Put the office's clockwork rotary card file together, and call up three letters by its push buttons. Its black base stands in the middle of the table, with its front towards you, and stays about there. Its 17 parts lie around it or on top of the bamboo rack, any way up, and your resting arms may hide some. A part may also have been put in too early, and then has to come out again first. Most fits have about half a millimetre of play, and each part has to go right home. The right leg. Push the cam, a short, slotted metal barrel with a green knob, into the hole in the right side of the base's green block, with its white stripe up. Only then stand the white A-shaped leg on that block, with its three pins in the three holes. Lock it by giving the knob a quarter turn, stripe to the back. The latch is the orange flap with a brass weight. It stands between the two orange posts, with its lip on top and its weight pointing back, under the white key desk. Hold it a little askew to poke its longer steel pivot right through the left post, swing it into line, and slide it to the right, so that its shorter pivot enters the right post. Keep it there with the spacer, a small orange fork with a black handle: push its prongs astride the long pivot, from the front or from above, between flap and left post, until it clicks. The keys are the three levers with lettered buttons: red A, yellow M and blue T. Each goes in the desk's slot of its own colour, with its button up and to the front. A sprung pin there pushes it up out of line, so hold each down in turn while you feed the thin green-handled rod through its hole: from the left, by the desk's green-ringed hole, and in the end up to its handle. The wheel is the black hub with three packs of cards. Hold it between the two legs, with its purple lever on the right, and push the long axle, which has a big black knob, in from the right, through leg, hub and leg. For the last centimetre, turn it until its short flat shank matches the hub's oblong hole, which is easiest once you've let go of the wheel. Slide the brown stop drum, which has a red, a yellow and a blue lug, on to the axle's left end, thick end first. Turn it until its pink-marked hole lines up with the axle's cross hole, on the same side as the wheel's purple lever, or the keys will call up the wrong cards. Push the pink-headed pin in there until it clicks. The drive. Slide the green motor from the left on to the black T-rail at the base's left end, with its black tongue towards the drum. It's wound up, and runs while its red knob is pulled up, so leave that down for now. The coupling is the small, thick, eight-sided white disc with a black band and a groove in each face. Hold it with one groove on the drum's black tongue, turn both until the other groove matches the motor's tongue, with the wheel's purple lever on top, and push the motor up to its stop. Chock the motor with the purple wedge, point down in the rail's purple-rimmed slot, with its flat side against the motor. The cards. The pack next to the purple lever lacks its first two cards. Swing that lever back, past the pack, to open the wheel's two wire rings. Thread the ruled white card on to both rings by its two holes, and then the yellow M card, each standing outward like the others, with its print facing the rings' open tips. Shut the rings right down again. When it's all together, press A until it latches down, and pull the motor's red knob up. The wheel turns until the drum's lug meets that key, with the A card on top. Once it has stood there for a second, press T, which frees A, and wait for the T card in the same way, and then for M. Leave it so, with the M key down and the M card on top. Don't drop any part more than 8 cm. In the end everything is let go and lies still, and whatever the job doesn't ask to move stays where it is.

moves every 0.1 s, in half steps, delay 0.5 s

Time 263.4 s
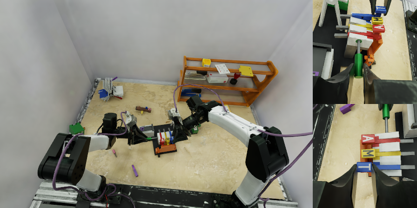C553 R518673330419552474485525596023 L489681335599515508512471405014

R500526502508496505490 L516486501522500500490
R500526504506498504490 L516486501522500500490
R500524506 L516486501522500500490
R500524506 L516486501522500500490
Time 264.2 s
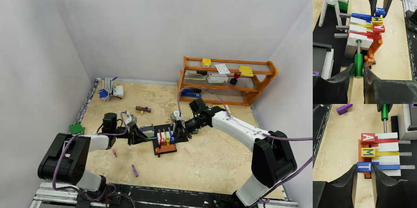C553 R518674330416549478484515598023 L489681335599515508512471405014

R498522506 L516484501522500500490
R500522506 L516486501522500500490
R500522506 L516486501522500500490
R498522506 L516486501522500500490
R498522506 L516486501522500500490
R498522506 L516486501522500500490
R501526508 L516486501522500500490
R501528508500498502490 L516486501522500500490
R501528508 L516486501522500500490
R501528508 L516484501522500500490
R501526508 L516486501522500500490
R501526508 L516486501522500500490
R501526508 L516486501522500500490
R501526508 L516484501522500500490
R500522504 L516486501522500500490
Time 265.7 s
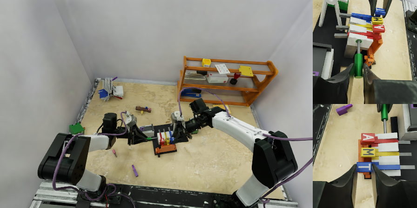C553 R518674330415548478484515598023 L489681335599515508512471405014

R502518500 L516486501522500500490
R502512496 L516486501522500500490
R503508492 L516486501522500500490
R503504490494500496490 L516486501522500500490
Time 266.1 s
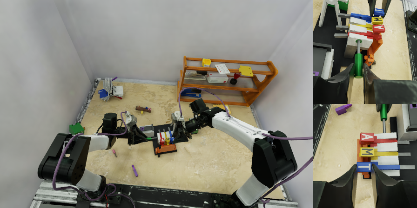C553 R518675330415548479483513598023 L489681335599515508512471405014

R503504490 L516486501522500500490
R503504490 L516486501522500500490
R503502490 L516486501522500500490
R503502490 L516486501522500500490
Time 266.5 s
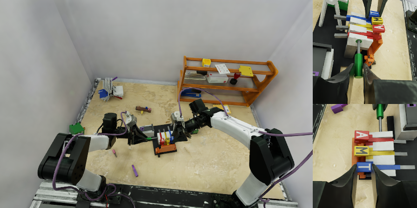C553 R518677332415548479483512598023 L489681335599515508512471405014

R503502490 L516486501522500500490
R503502492 L516486501522500500490
R501502492 L516486501522500500490
R503502492 L516486501522500500490
R502502494 L516486501522500500490
R502502496 L516486501522500500490
L516486501522500500490
L516486501522500500490
L516486501522500500490
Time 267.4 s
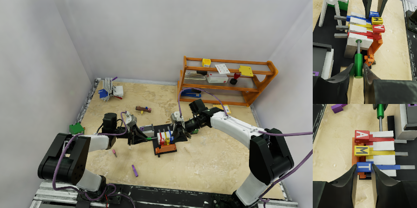C553 R518677332415548479483512598023 L489681335599515508512471405014

L516484501522500500490
R500500496 L516486501522500500490
R499498492498498498490 L516486501522500500490
R499498492 L516486501522500500490
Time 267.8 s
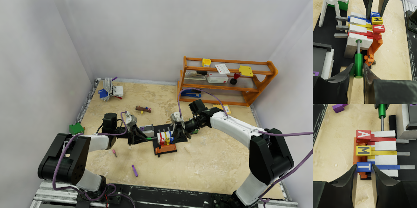C553 R518677331415548478482513598023 L489681335599515508512471405014

R500498494 L516486501522500500490
R500496498 L516486501522500500490
L516486501522500500490
L516486501522500500490
L516486501522500500490
L516486501522500500490
L516486501522500500490
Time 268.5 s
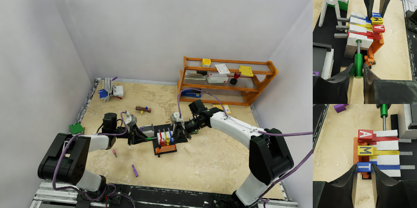C553 R518677330415548477482515597024 L489681335599515508512471405014

L516486501522500500490
R498496500 L516486501522500500490
R498496502 L516486501522500500490
R498498504 L516486501522500500490
R498498504 L516486501522500500490
R498496506 L516486501522500500490
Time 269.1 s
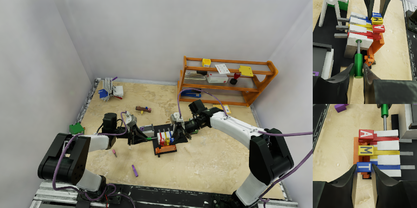C553 R518677330416549477482515597024 L489681335599515508512471405014

R499496508 L516486501522500500490
R499496508 L516486501522500500490
R499498508 L516486501522500500490
R499500508 L516486501522500500490
R499500508 L516486501522500500490
R499500508 L516486501522500500490
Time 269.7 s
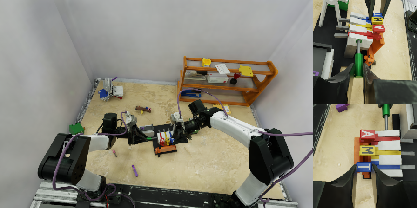C553 R518677330416549476482516597024 L489681335599515508512471405014

R499500508 L516486501522500500490
R499500508 L516486501522500500490
R499498508 L516484501522500500490
R498498506 L516486501522500500490
R498498506 L516486501522500500490
R498498506 L516486501522500500490
R498498506 L516486501522500500490
R498498506 L516486501522500500490
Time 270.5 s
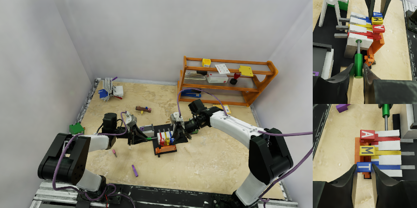C553 R518677330416549476482516597024 L489681335599515508512471405014

R498498504 L516486501522500500490
R498498504 L516486501522500500490
R498498504 L516486501522500500490
R498498504 L516486501522500500490
R498498504 L516486501522500500490
R498498504 L516486501522500500490
R498498506 L516486501522500500490
R498498506 L516486501522500500490
R498498506 L516486501522500500490
R500498504 L516486501522500500490
L516486501522500500490
L516486501522500500490
L516486501522500500490
L516486501522500500490
